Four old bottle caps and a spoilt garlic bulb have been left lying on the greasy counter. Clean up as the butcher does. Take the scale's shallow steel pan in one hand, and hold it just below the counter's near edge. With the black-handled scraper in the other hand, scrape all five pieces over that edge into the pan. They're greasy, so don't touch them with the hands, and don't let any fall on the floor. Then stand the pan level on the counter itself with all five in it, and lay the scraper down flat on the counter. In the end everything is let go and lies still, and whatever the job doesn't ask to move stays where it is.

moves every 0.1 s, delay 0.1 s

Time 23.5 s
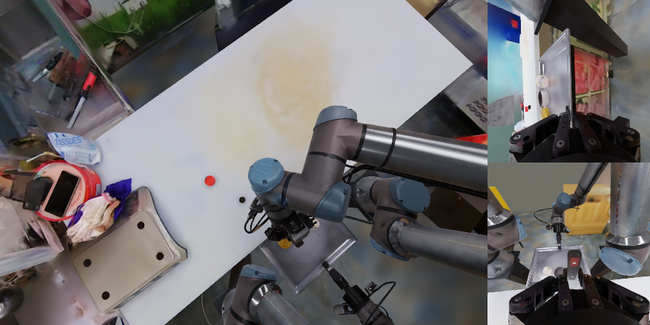C581 R534670220534580450418498442026 L583731179449559562537580454007

R415509553507472506490
R406510557507470507490
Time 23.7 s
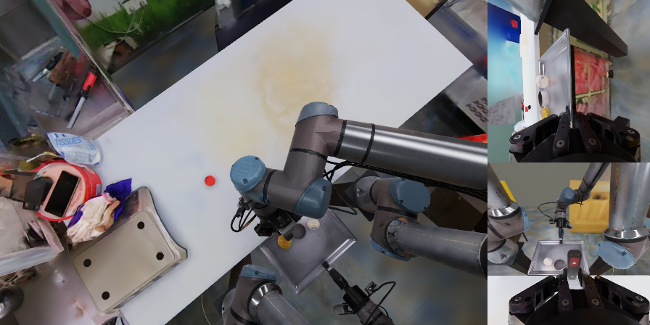C581 R525671226537582456425499434026 L583731179449559562537580454007

R401511559507470508490
R399511559507470508490
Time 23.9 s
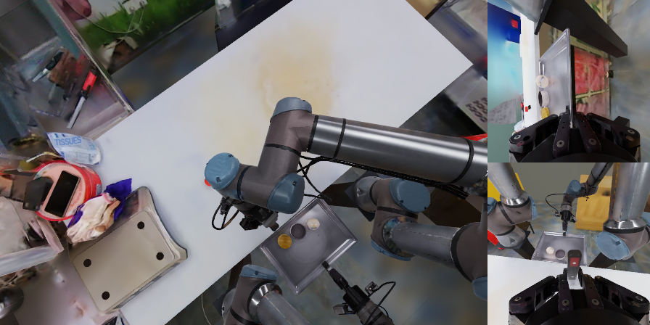C581 R513672233540584463434498425026 L583731179449559562537580454007

R397511559506470509490
R397510557506471509490
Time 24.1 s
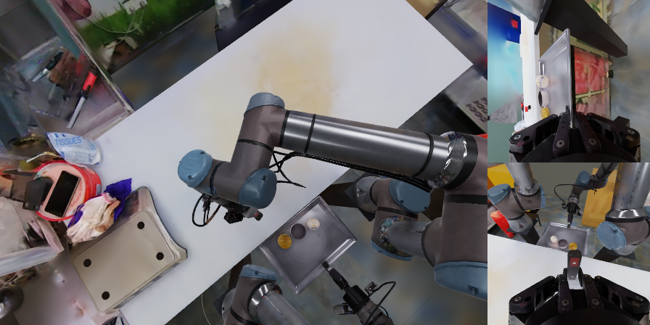C581 R501673240541587471444498417026 L583731179449559562537580454007

R397510556505472509490
R406509550504475508490
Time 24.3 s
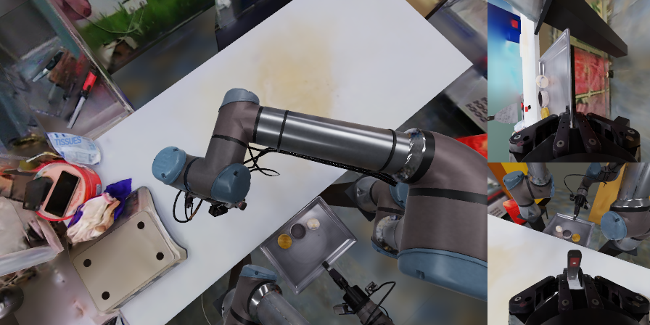C581 R488674247540589478454498411026 L583731179449559562537580454007

R414508544503477507490
R433507534503482505490
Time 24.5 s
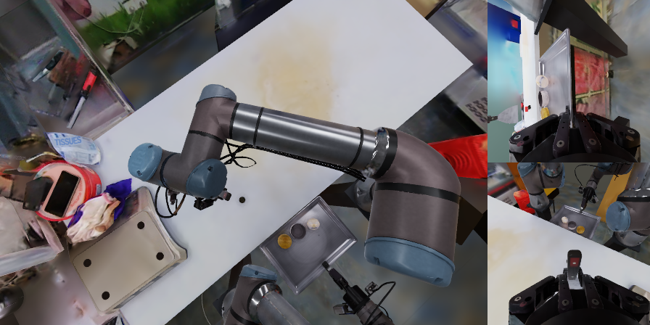C581 R476675253539590483464498407026 L583731179449559562537580454007

R450505525502487504490
R468504516501492502490
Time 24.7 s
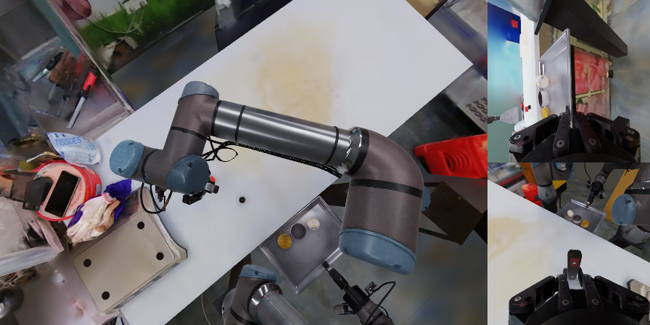C581 R468676257538591487471499404026 L583731179449559562537580454007

R481503509501495501490
R490502504
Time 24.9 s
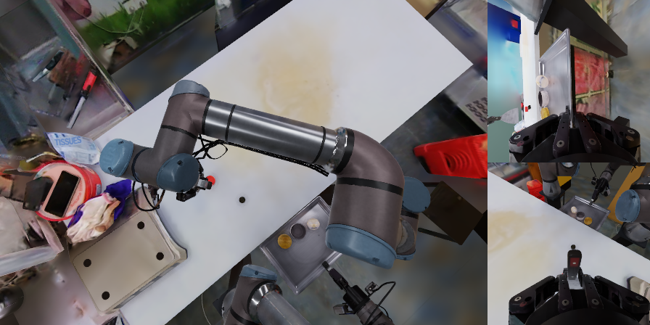C581 R465676259538592489474499403026 L583731179449559562537580454007

R495501502
R498501500
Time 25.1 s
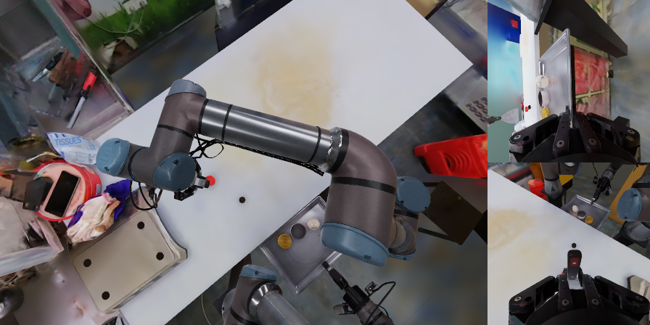C581 R464676260538592489475499403026 L583731179449559562537580454007

hold
hold
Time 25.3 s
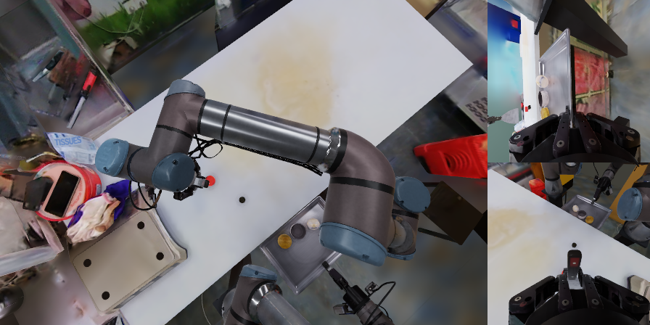C581 R464676260538592490475499403026 L583731179449559562537580454007

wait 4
R501511500
R501521500
R500534501
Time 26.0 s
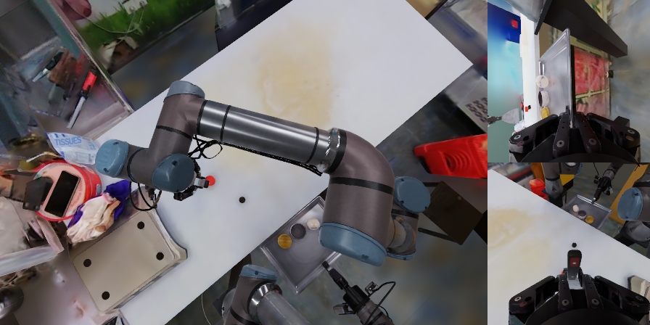C581 R464678259538592490475499403026 L583731179449559562537580454007

R500543501
R508539499499500496490
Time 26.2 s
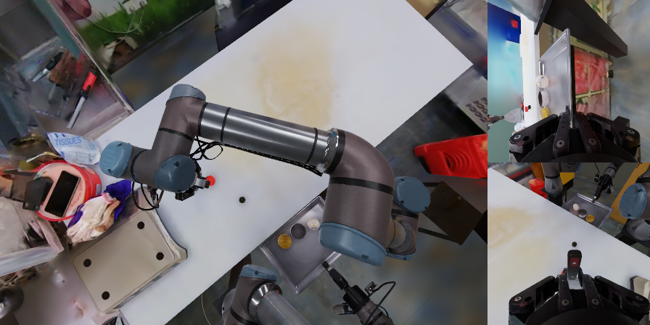C581 R464682259538592490475499403026 L583731179449559562537580454007

R517533496497500492490
R529521493496500486490
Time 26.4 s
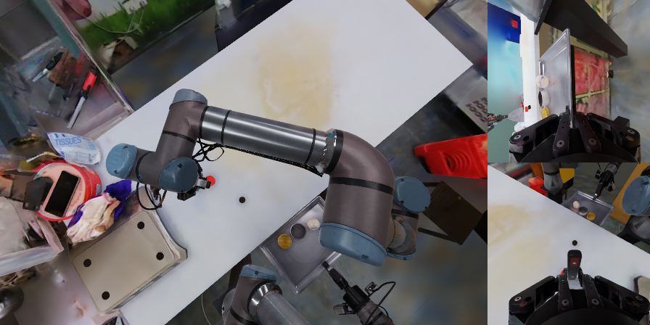C581 R465687259539591489475499403026 L583731179449559562537580454007

R540510490495500481490
R549503488494500479490
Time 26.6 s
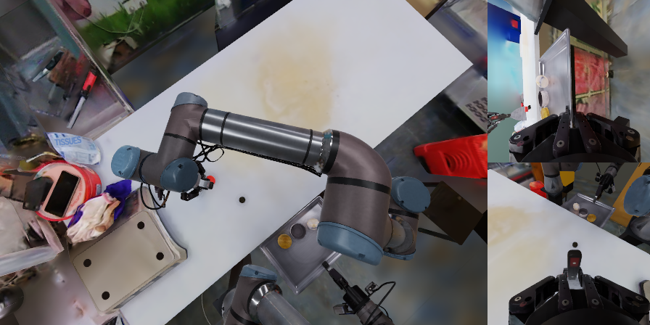C581 R468689258545588488475499403026 L583731179449559562537580454007

R554498486494500479490
R562497484495500484490
